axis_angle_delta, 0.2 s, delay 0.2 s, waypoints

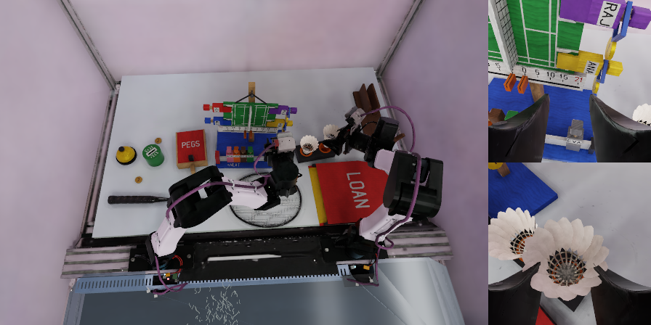R 369 -272 94, 65 71 -28, 72 -69 -9, 44. L 323 -70 169, 100 8 2, 7 -100 5, 40. Camera -184 38 978, 47 -1 -88, -4 -100 -2

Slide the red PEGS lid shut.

right position: 0.0 0.1 0.0; rotation: 0.84 0.10 0.53 0.5; gripper: 1.5
left position: 1.5 -3.9 0.9; rotation: 0.50 -0.61 -0.61 12.3; gripper: 4.0
